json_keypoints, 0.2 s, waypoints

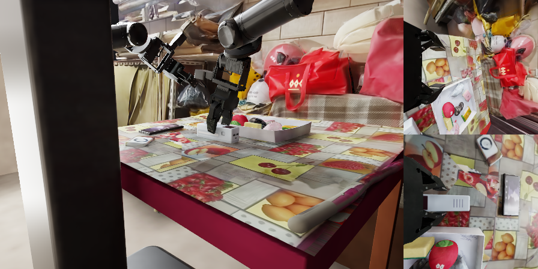R 305 -27 38, 0 26 -97, 100 0 0, 57. L 436 216 170, 76 -23 -61, -32 -95 -3, 84. Camera -368 -541 203, 74 64 -21, 66 -75 0
{"right": {"points": [304.0, -58.0, 153.3, 266.2, -26.5, 37.4, 342.9, -26.6, 37.7]}, "left": {"points": [345.1, 243.9, 242.6, 419.9, 166.5, 168.3, 452.6, 265.1, 171.2]}}

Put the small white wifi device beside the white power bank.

{"right": {"points": [307.6, -58.5, 170.4, 270.1, -26.6, 54.3, 347.4, -26.8, 55.0]}, "left": {"points": [325.2, 245.1, 235.4, 386.4, 162.8, 154.5, 434.0, 254.1, 163.6]}}
